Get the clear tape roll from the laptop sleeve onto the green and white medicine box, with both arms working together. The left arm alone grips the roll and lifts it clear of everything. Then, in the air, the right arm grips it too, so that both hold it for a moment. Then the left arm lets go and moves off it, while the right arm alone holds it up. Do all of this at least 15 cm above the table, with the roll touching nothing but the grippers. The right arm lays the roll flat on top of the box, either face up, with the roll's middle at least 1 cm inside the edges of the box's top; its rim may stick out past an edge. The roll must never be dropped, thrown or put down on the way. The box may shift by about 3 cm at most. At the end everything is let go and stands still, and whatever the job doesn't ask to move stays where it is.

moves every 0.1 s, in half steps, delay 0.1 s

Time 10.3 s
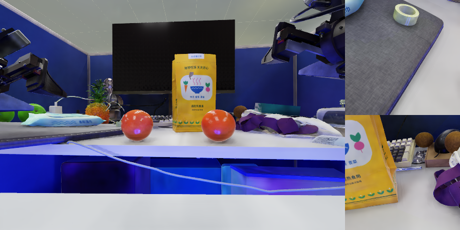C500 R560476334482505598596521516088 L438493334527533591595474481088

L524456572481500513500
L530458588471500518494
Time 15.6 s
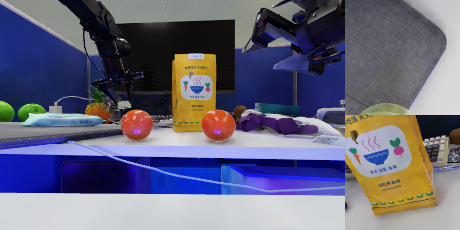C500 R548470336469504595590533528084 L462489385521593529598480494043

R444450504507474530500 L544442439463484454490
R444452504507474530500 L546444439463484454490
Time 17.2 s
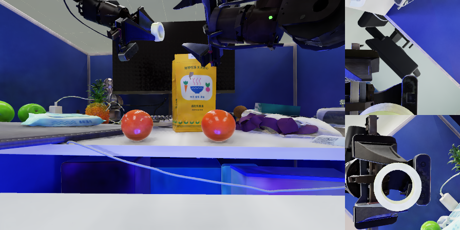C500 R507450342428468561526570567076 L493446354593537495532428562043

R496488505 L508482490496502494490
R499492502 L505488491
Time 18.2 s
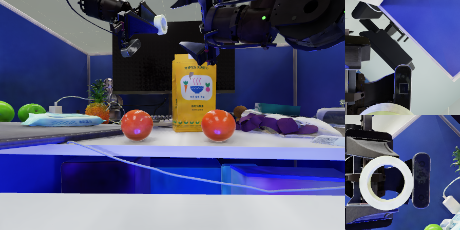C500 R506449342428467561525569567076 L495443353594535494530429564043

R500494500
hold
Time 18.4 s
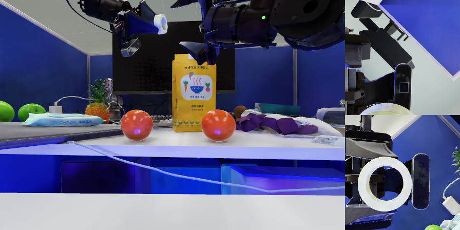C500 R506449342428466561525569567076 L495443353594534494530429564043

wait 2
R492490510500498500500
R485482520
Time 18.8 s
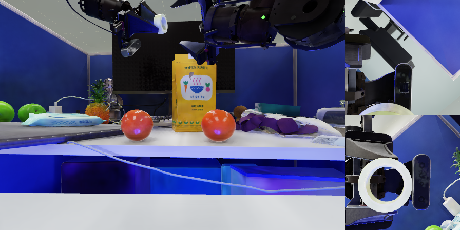C500 R505448343429466561525569568076 L495442353594534494530429564043

R471482530497496495500
R464486538494496492500
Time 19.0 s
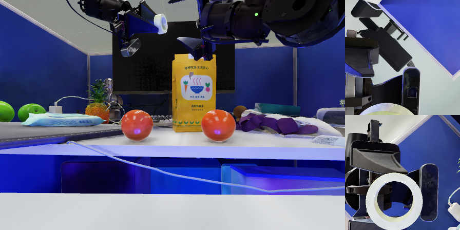C500 R504445345429464560524569569076 L495442353594534494530429564043

R463490536496496492500
R466496531496496492500
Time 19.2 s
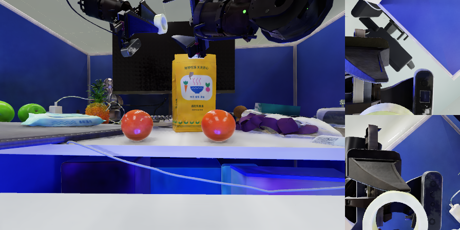C500 R501443347428465560524569569076 L495442353594534494530429564043

R474500521497498495500
R480500514
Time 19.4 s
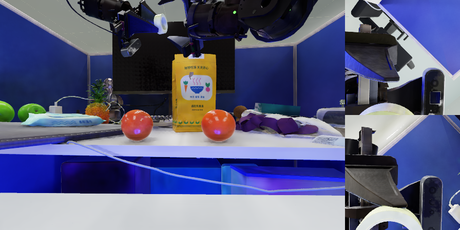C500 R498441351427467559524569568076 L495442353594534494530429564043

R487504508
R493504508
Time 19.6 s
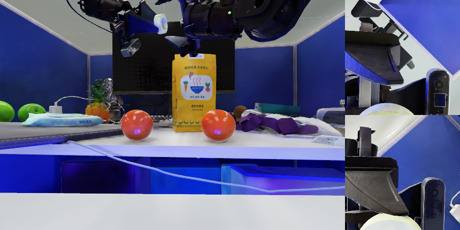C500 R496441352426467559524569568076 L495442353594534494530429564043

R496506505499500497460
R497506503499500497460
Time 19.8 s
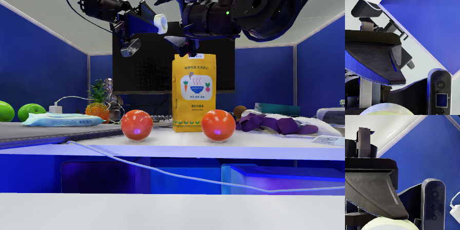C500 R496441353426467559524569568076 L495442353594534494530429564043

R499506502499500497460
R498504499501498498460
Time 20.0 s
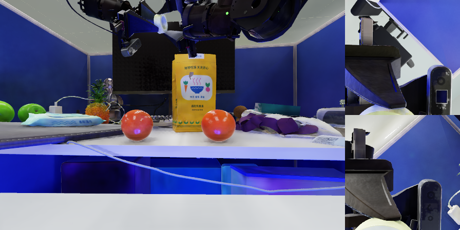C500 R496441353427468560525569567043 L495442353594534493530429564043

R496504499501498498460
R496504499501498498460
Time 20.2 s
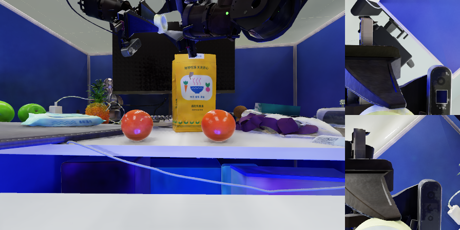C500 R496441353427468560525569568043 L495442353594534493530429564043

R498504499
R498504499
R496504499
R496504499
R498504499
R496504499
R496504499
R498504499
R498504499 L500500500499500502530
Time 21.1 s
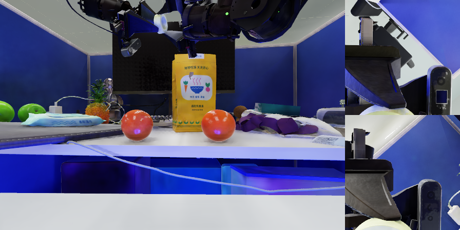C500 R496441353427468560525569568043 L495442353594534493530429563043

R496502499 L500500500499500502530
R496504499 L500500500500500500525
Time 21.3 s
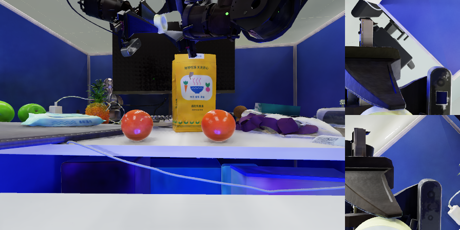C500 R496441353427468560525569568043 L495442353594534494530429563046

L501498496499502497507
L501498496
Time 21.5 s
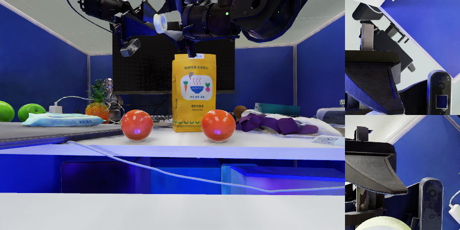C500 R495441353426468559524569568043 L495443353593535494531429563071

L501498496
L501498496
R519500500 L487492496499502497506
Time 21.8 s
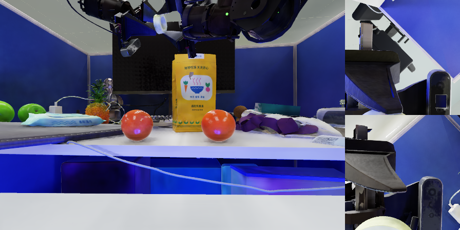C500 R495441353426468559524569568043 L495443353593535494531429563071

R538498500 L472486497499502497506
R571500503495502496490 L448476497499502497509
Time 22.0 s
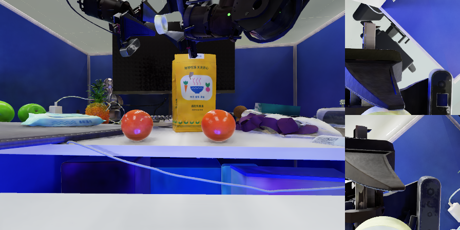C500 R497441353426468559525569568043 L493443353593536495531429563075

R591502505492502493490 L436468495497504495506
R609508514482508479490 L439472492496506494509
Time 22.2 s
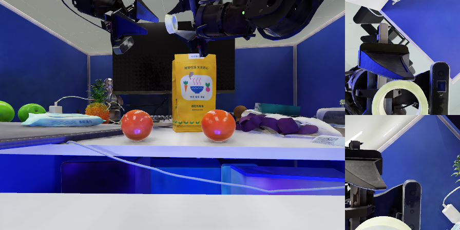C500 R505441354426470560527569567043 L488440355593537496531429563080

R618518519471512467490 L447476488496506494506
R620528526463516460490 L466482489497506495500
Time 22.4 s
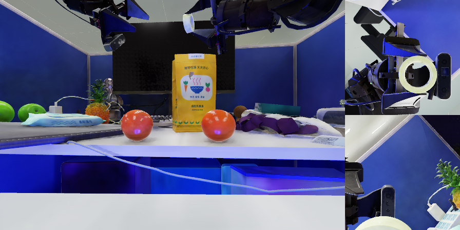C500 R517440355427478565534570563043 L481438355593537496531429564085

R614538530458516456490 L479482489498506493500
R612544531458514454490 L493486489498504493500
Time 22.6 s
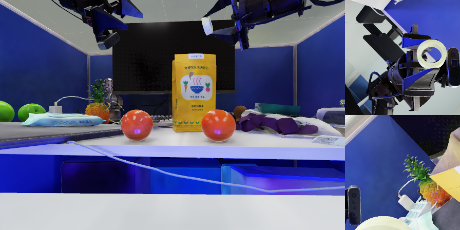C500 R529441359430494571547571553043 L478437355593537496532429563087

R614548532458514454490 L501490490496504492500
R613550534458516454490 L503490492496502492500
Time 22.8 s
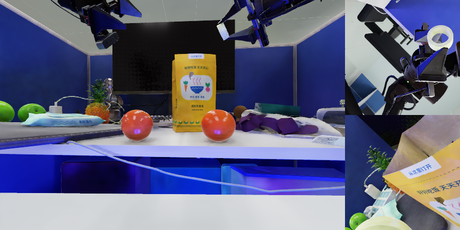C500 R541443363435512575560569541043 L477437355593537495532429563087

R611552533460516457490 L503490492496502492500
R611552535460516457490 L504490495496502492500
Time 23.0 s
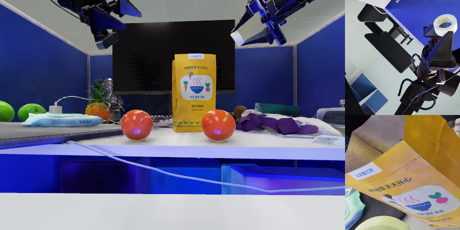C500 R549445366441526576569565531043 L477437355593537495532429563087

R612552538460516455490 L504488493498502493500
R609554539460516455490 L504488493498502493500
